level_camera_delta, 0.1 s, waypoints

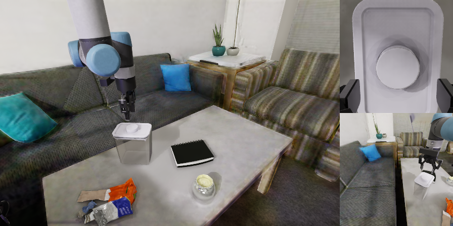R -170 327 610, -1 100 0, 7 0 100, 63. Camera 572, -1 48 88, 100 2 0

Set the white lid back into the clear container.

R501440500500501500501
